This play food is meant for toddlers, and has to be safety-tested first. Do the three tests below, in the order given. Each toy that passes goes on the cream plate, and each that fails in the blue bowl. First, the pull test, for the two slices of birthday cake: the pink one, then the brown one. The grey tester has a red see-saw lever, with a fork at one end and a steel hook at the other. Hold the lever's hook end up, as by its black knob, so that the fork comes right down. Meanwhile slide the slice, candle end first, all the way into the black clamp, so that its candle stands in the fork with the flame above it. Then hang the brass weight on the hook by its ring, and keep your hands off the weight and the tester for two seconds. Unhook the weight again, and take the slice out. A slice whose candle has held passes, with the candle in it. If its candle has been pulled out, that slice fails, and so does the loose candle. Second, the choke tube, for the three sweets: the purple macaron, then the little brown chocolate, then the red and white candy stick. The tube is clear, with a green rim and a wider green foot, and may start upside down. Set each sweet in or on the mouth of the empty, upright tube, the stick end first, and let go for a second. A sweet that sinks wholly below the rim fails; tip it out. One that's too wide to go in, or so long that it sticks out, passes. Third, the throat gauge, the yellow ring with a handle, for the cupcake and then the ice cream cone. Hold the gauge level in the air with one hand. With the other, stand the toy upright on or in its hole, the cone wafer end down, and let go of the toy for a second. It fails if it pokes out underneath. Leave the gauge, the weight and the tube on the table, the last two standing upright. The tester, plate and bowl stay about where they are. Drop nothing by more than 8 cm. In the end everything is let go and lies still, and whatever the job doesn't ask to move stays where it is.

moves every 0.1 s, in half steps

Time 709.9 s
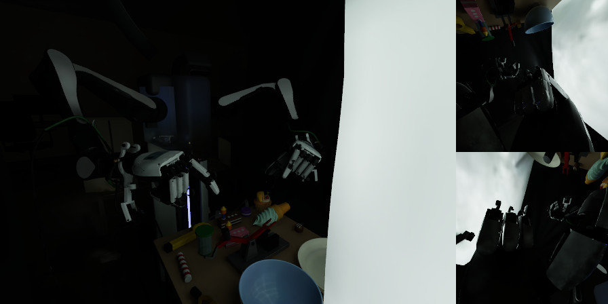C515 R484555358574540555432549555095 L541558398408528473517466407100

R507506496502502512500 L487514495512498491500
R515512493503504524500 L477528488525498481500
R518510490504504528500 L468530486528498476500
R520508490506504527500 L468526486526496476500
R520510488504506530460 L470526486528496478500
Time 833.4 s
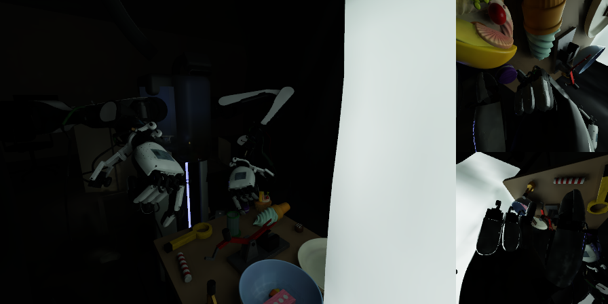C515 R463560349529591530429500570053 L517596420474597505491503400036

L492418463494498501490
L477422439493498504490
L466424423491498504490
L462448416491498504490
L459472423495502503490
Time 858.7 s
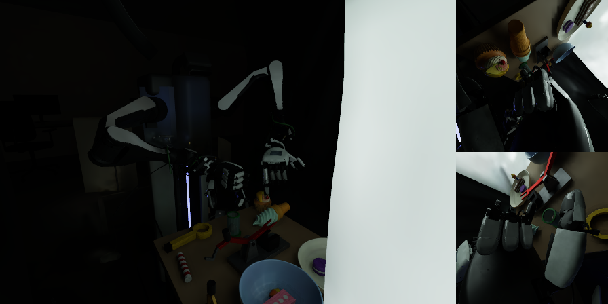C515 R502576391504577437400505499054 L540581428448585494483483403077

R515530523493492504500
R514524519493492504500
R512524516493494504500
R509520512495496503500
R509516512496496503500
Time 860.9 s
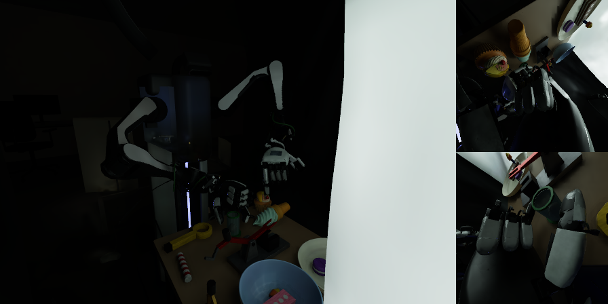C515 R507591393507571430400500491054 L540581428448585494483483403077

R501516494
R501512496
R501510496
R501508496
R500506498500500500460
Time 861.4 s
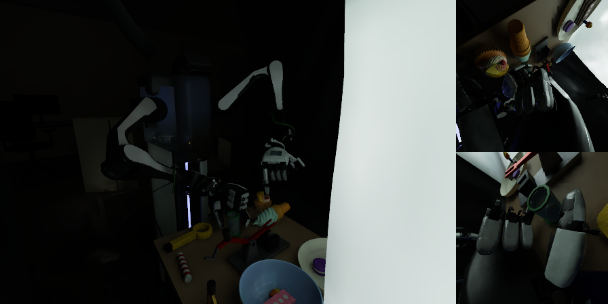C515 R507593392507570429400500491050 L540581428448585494483483403077

R500504500500500500460
R500502500500500500460
R500502500502500500466
R500502500502500500466
R500502500500500500466
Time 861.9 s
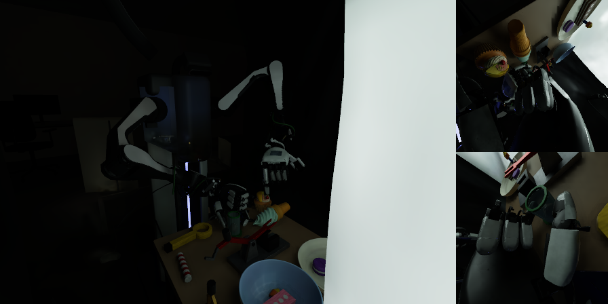C515 R507593392507570429400500491037 L540581428448585494483483403077

hold
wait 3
R500468498
R501434496502500500490
R507400482511500494490
R515372466515500485490
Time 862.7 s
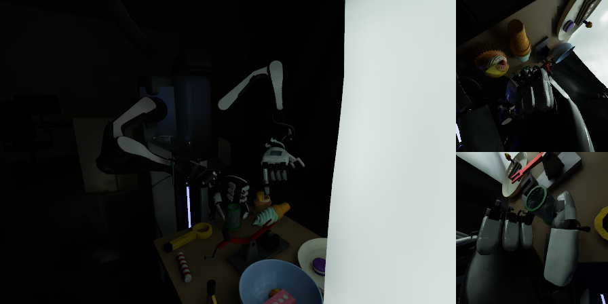C515 R507584392506576435400500490037 L540581428448585494483483403077

R517370443521500481490
R516378431523502481490
R514406421525502481490
R513428418526502478490
R504458440514504487490
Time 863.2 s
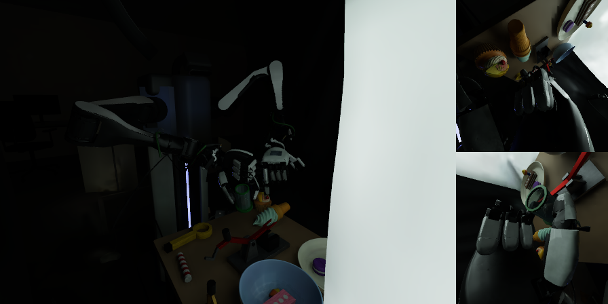C515 R512566381518588456402516491037 L540581428448585494483483403077

R505472436514504489490
R515484434526502486490
R518482419530502486490
R515480405528506486490
R515484405529508490490
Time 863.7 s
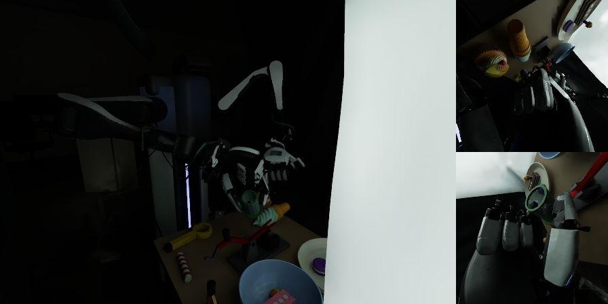C515 R516564368527594480404527498037 L540581428448585494483483403077

R518486408530508496490
R518486421530504498490
R517486433528500498490
R515488444523496493490
R514490452522494489490
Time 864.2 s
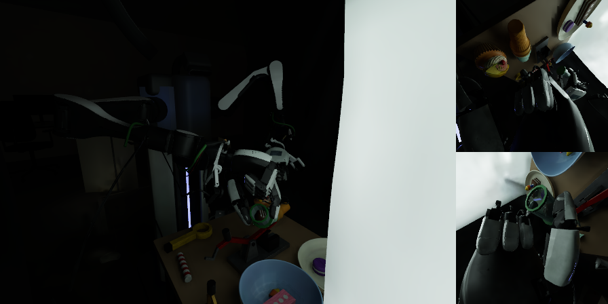C515 R520563352528596507404528508037 L540581428448585494483483403077

R513490454516494490490
R508494470507500486490
R509496474508502480490
R511510473517504474490
R516516458522508471490
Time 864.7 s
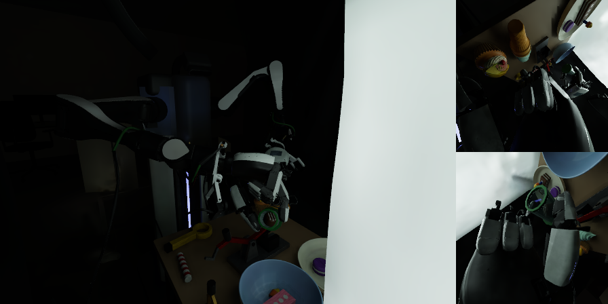C515 R524562345542589519409541509037 L540581428448585494483483403077

R512534440524512477490
R514546440523510481490
R517542456518506486490
R517542466514502489490
R515540476514498491490
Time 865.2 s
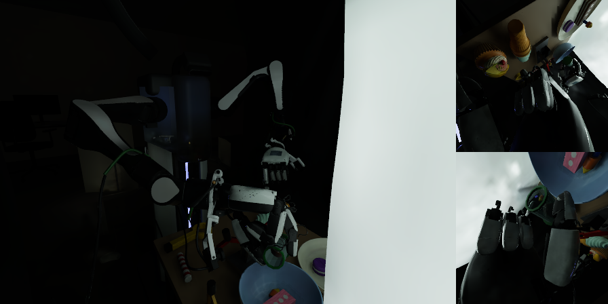C515 R525572334554578531416549523037 L540581428448585494483483403077

R512538477513498493490
R510532480509500494490
R509518486505500495490
R508514490516500490490
R507512492526500486490
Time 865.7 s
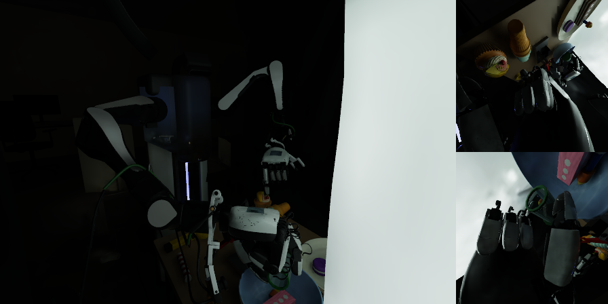C515 R527579330559569542420551530037 L540581428448585494483483403077

R502512489518500490490
R500512492520500490490
R503508495530500486490
R503508495533500483490
R503508493533500483490
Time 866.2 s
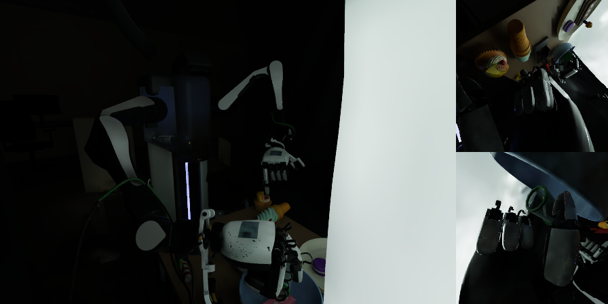C515 R527580328567548557426551544037 L540581428448585494483483403077

R501508494533500483490
R503508493531500483490
R502516498532500485490
R502522502534498487490
R506524507519498494490
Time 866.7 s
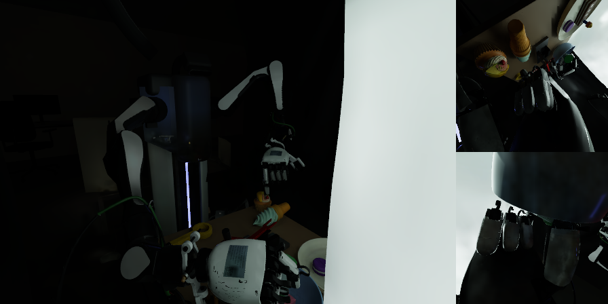C515 R525580326572520567433546558037 L540581428448585494483483403077

R511514504
R508504507
R505500505
hold
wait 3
R503496504487500507490
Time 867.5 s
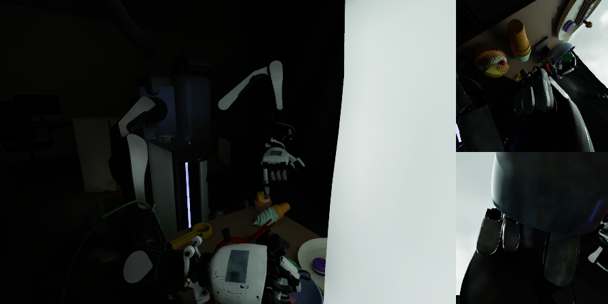C515 R526583326572522566433546558037 L540581428448585494483483403077

R504492507472500514490
R502480512468498515490
R497472507466498515490
R496472503466500515490
R496472503466502515490
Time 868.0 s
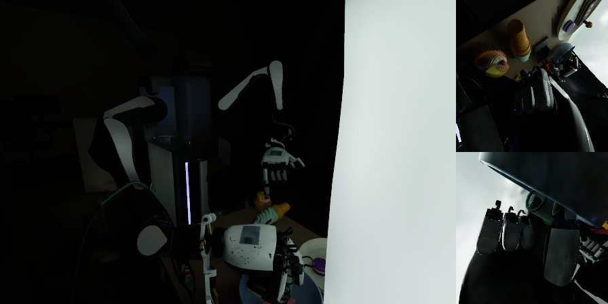C515 R528582329565551556425551542037 L540581428448585494483483403077

R495470513466500515490
R495466524468498515490
R487456537469494517490
R482448549472492520490
R477446554472490522490
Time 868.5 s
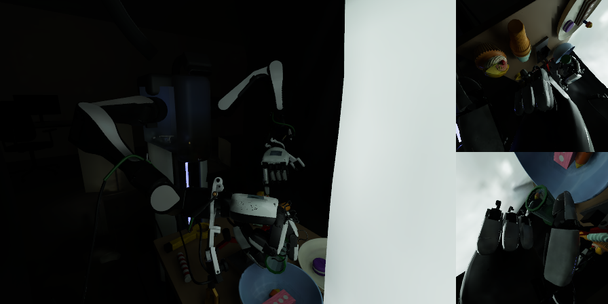C515 R526574337552575540415546524037 L540581428448585494483483403077

R477448556472490522490
R476460552472492524490
R478470552473494526490
R478482552471498527490
R482486553468502523490
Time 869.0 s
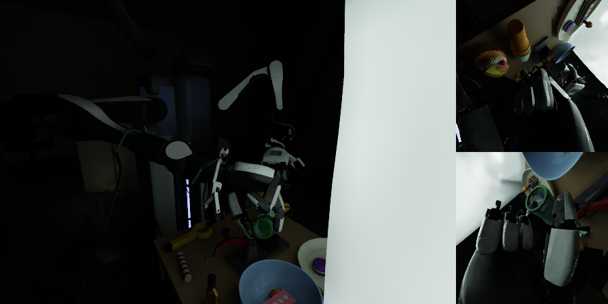C515 R521568349531593521405529509037 L540581428448585494483483403077

R483490557468502523490
R490494539479504508490
R492494539476504503490
R483496538460504502490
R481498555457502501490
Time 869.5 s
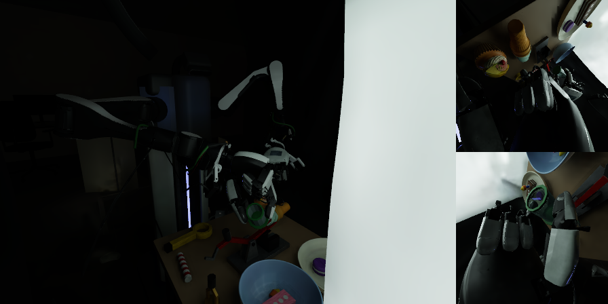C515 R518566359524597494403525507037 L540581428448585494483483403077

R480502572462498502490
R481502575462496502490
R481504575462494504490
R481508575462494506490
R483520577463494510490
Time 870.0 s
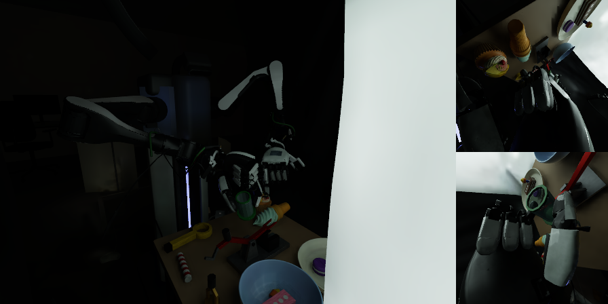C515 R512567374520590462402521496037 L540581428448585494483483403077

R484528579464496512490
R487544576470498512490
R488556572474498514490
R493546557482498510490
R496552548484498510490
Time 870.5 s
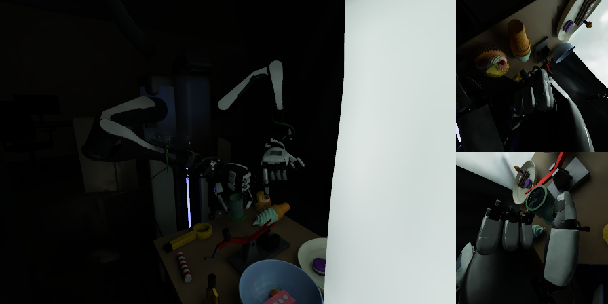C515 R508576388512581442401508491037 L540581428448585494483483403077

R494554540481500508490
R495552536483500508490
R496546531487500507490
R498536521491500504490
R500530512492500502490
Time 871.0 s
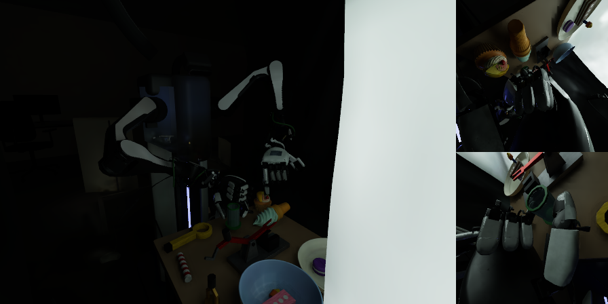C515 R506587395507574433400501490037 L540581428448585494483483403077

R502522508494500501490
R501518504
R500512502496500499490
R502510500
R502512498
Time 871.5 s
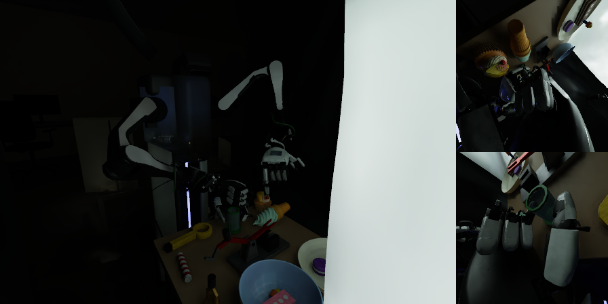C515 R506592396507572431400500490037 L540581428448585494483483403077

R501514496
R502512498
R502504498496500501524
R502502498498500500524
R502500498498502500519
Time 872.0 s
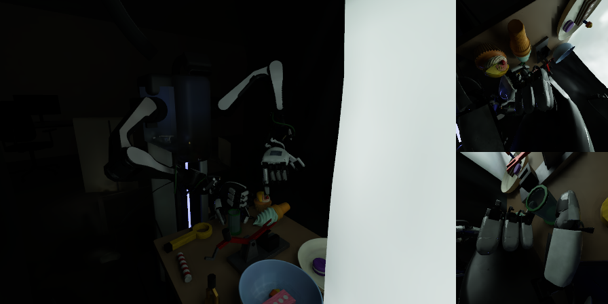C515 R507593396507571430400500490046 L540581428448585494483483403078

R501500496498502500512
R502500498498500500508
R500500498498500500506
R500500498498500500505
R500500498500500500505
R500498498500500500505
R500498500500500500505
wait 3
R500472508
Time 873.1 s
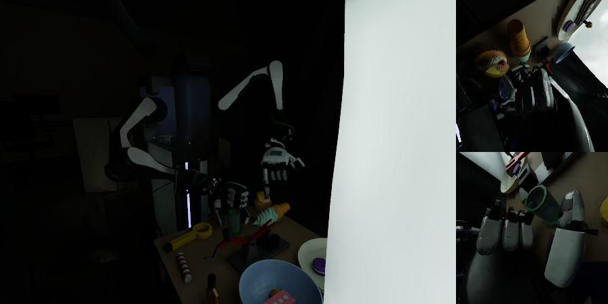C515 R507593396507571430400500491052 L540581428448585494483483403078

R497444517
R490424512505496497500
R480416502510494498500
R460436474515490503484
R451454453517488505484
